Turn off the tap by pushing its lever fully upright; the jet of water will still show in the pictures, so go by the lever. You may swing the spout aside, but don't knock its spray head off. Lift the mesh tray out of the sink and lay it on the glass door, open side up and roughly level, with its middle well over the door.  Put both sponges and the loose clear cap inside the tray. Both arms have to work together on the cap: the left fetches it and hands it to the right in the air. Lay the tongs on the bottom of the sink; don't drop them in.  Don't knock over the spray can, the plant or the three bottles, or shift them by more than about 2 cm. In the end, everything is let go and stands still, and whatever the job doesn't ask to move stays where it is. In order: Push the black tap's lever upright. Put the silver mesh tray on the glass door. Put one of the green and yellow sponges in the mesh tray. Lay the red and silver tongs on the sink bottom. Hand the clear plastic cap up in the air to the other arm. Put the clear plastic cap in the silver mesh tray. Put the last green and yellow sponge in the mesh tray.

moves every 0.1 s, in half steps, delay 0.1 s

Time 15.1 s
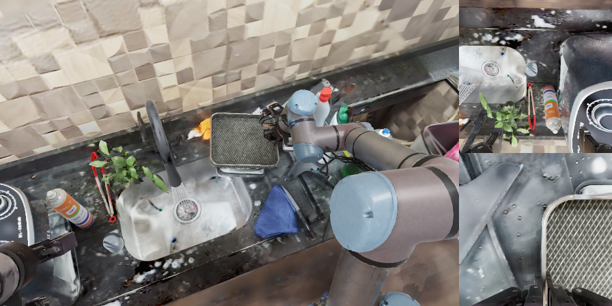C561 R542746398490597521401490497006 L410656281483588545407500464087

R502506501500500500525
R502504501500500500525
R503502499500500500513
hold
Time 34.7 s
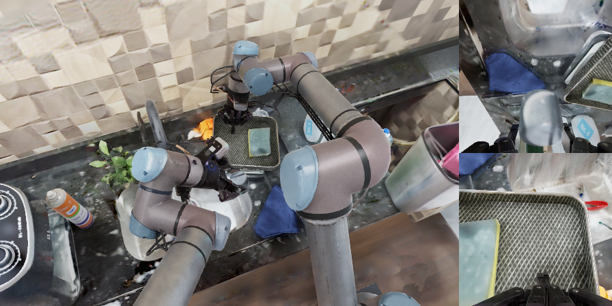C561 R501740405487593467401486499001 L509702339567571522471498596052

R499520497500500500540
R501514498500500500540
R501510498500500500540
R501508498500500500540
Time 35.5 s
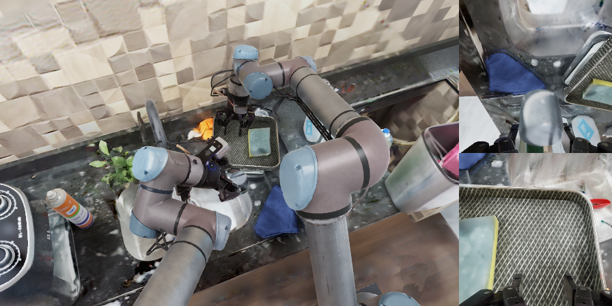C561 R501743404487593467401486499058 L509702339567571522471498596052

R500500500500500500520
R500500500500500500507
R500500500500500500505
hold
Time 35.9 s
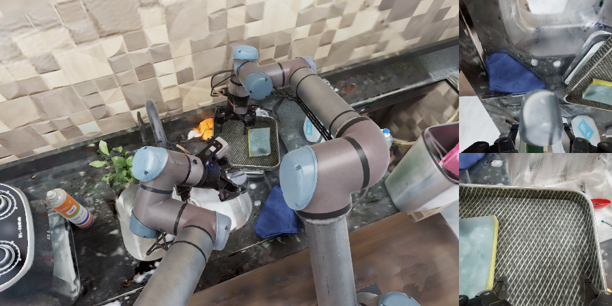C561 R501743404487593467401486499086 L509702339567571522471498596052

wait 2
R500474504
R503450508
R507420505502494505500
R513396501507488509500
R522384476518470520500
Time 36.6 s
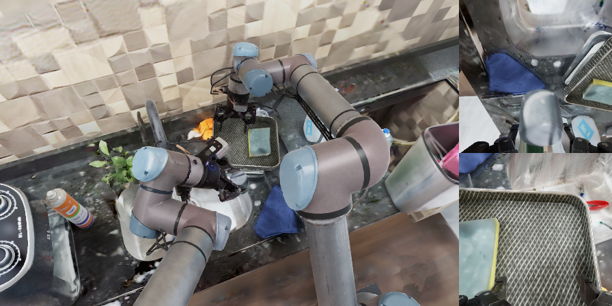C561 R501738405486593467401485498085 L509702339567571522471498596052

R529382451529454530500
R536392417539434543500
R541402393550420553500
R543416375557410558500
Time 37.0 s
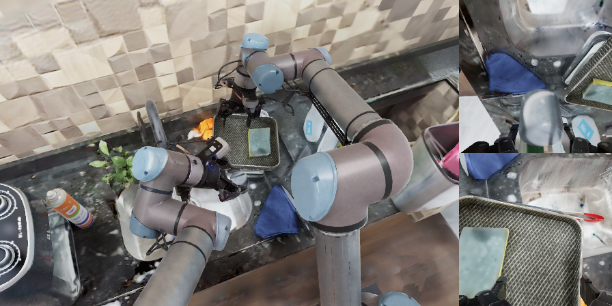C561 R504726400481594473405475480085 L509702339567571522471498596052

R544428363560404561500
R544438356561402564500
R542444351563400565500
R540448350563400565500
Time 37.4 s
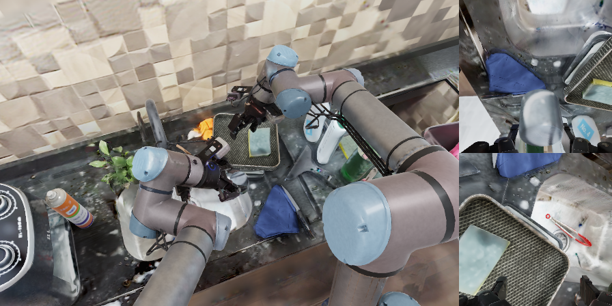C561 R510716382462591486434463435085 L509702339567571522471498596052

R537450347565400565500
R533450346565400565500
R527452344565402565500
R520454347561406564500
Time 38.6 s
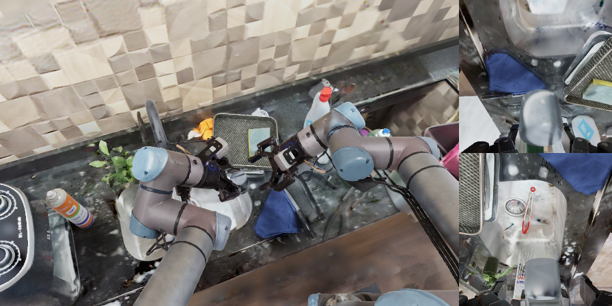C561 R516703341427565480528502404085 L509702339567571522471498596052

R501498496
hold
hold
hold
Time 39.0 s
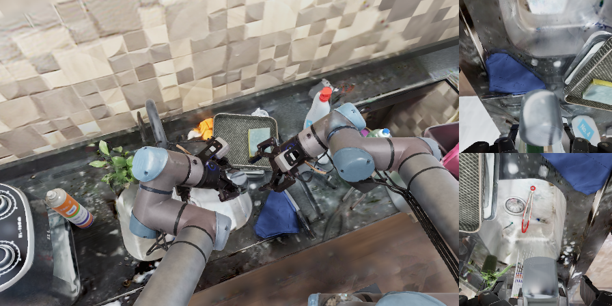C561 R516703341427565480528502404085 L509702339567571522471498596052

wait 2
R485518499
R471538498
R457550494
R448556491
R453548489
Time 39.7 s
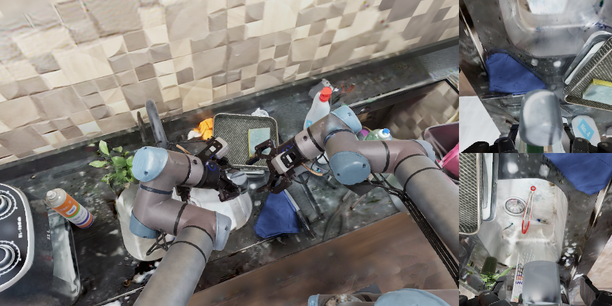C561 R513707341427565480528502404085 L509702339567571522471498596052

R459540489
R471528491
R479518494
R486512497500500500460
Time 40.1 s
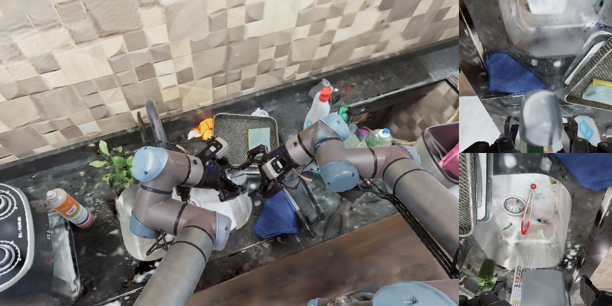C561 R508712340427565480528502404085 L509702339567571522471498596052

R490508498500500500460
R494504498500500500460
R496502499
R498502499500500500460
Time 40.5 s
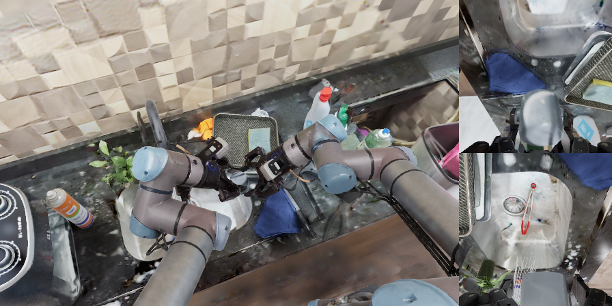C561 R507712339427566480528502404058 L509702339567571522471498596052

R498502499500498500460
R498502499500498500460
R498500499500498500460
R498500499500500500460
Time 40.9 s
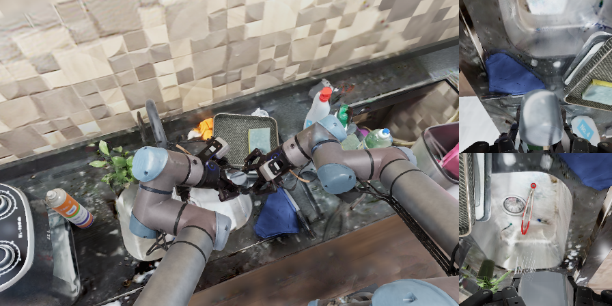C561 R507712339427565480528502404053 L509703339567571522471498596052

hold
hold
L500500500501502498528
L500500500501502498528
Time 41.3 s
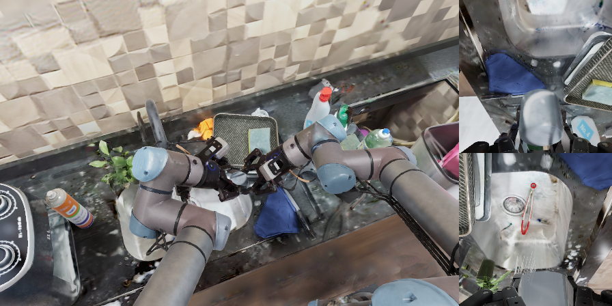C561 R507712339427566480528502404053 L509703339567571522471498596052

R516486504 L485484494500502500528
R533472508 L469466490500500500528
R551456517 L441438482500500500522
R563446526502502501490 L416412474500500500507
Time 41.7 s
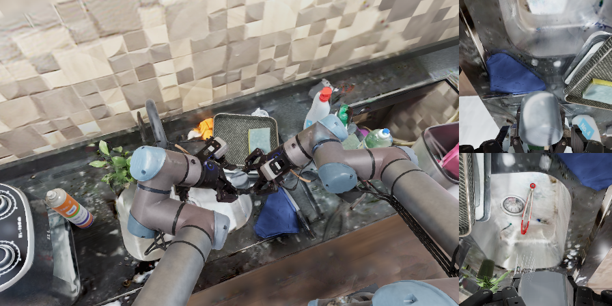C561 R509711339427565480528502404053 L508701339567571521472498596076

R551458545501514503490 L413408471
R536474563499524504490 L414410472
R510502585498538506490 L438434478
R488524605498550506490 L458456486
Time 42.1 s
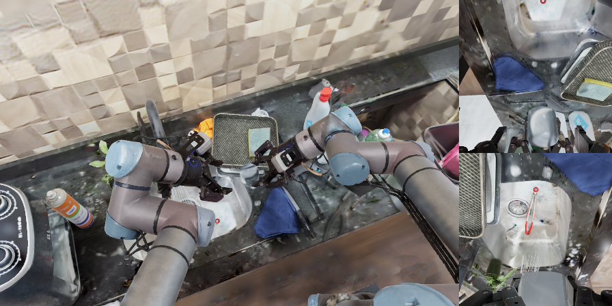C561 R515706345425565485522502402053 L497690335567571521472498596080

R471546615497558507490 L478476491
R461556620497562507490 L489488496
R452564621497562507490 L494494498
R448568619497564507490 L496498499
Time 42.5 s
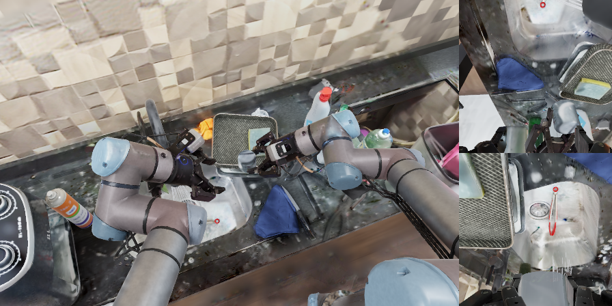C561 R512712360422563503498501400053 L494687334567571521472498596080

R442578624497566507490
R441586627496568509490
R440602623496568509490
R442614619496566509490
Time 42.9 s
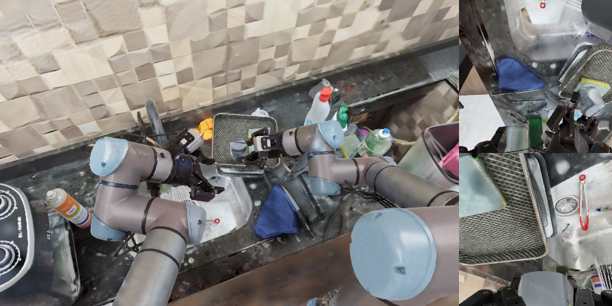C561 R505722375425561523470499404053 L494686334567571521472498596080

R454616592497550507490
R467614564498536506490
R479594537499520504490
R488572519499510502490
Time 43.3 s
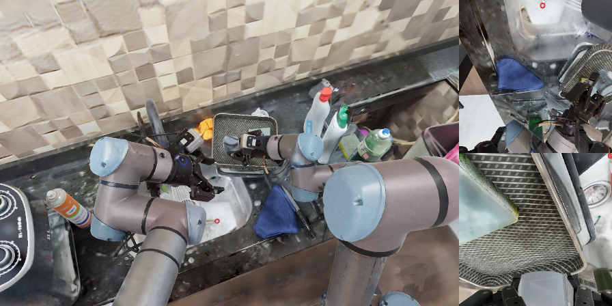C561 R500735386429560537452497412053 L494686334567571521472498596080

R495550509
R498532506
R499520502500502500521
R499512502500500500521
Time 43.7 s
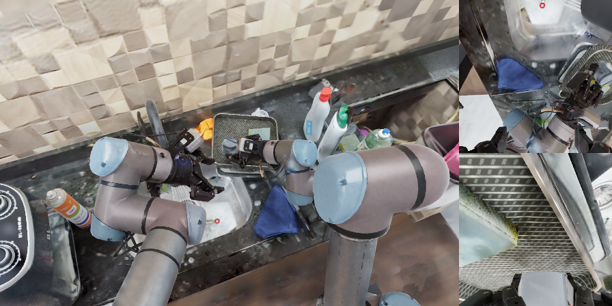C561 R499741387429560538450497413053 L494686334567571522472497596080

R499506502500500500521
R497504501500500500521
R497502501500500500517
hold
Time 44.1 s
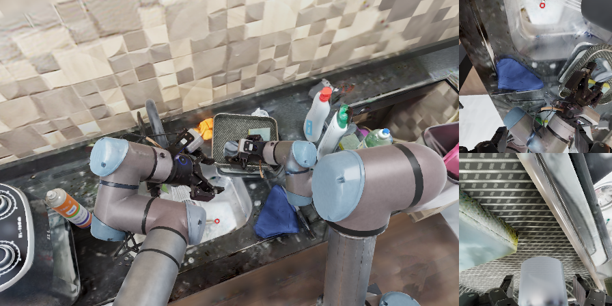C561 R499742387429560538450497413074 L494686334567571522472498596080

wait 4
R511476493
R521454489
R550412487497502497514
R574378485493506495514
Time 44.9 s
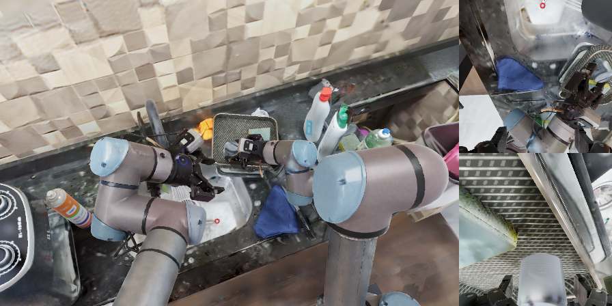C561 R500739386430560538450497414074 L494687334567571521472498596080

R608354498485512488514
R632338507479518483514
R655336520470522478500
R668336530465526474500
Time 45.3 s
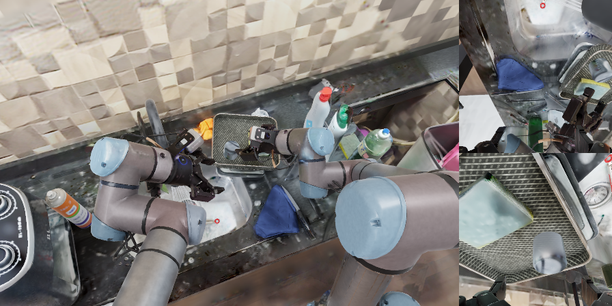C561 R511724386434564538446494416088 L494687334567571521472498596080

R680340539462528471500
R687344543458530469500
R693352550454530468500
R700360553453530467500
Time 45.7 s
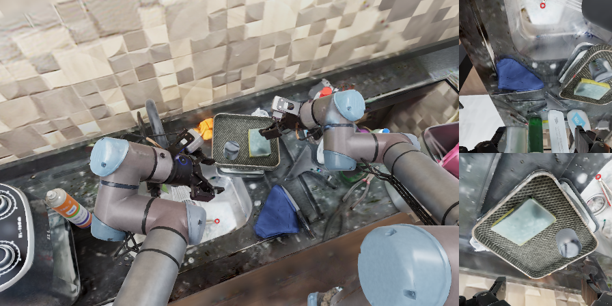C561 R535703393448579533435488425088 L494687334567571521472498596080

R706376559448532467500
R713390564446532467500
R719422571442530467500
R723450576439530468500
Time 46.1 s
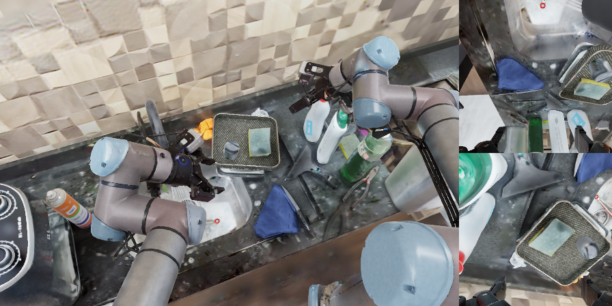C561 R556690400462589523425484436088 L494687334567571521472498596080

R726490575436526471500
R725524573435526473500
R718568551435520473500
R710602533437518474500
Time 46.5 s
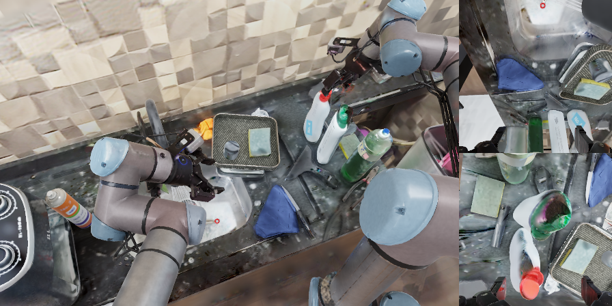C561 R586688410476597499415479452088 L494687334567571521472498596080

R689636497442512474500
R672660469446508473500
R643678439452504473500
R620690415457500473500
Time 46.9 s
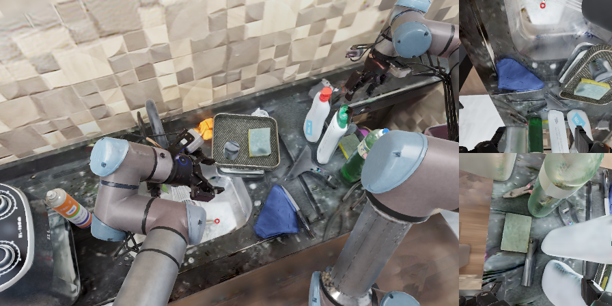C561 R608705410487596477410478461088 L494687334567571521472498596080

R586696402464498476500
R561698397470498478500
R533676412479498483500
R516652431485498488500
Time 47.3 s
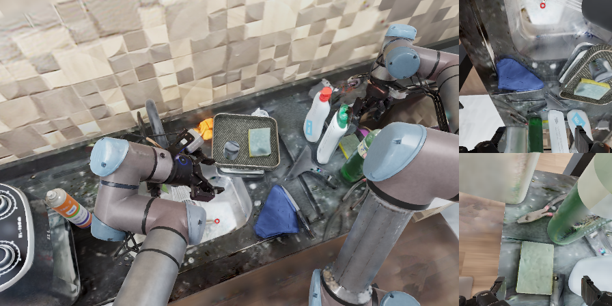C561 R617725401496593464409482463088 L494687334567571521472498596080

R505606453492498493500
R500568472495500496500
R497538484
R499520491
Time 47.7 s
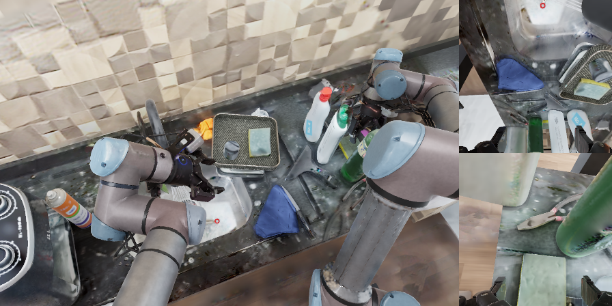C561 R619740394499592460408484464088 L494687334567571521472498596080

R500510496
R499504497
R501502498
hold
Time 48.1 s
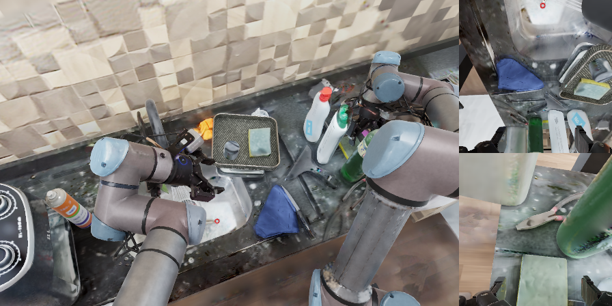C561 R619741393500591460408484464088 L494687334567571521472498596080

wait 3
R496516494505508498500
R492532486510516495500
R490548486511518493500
R490556486510516495500
R493552489508510497500
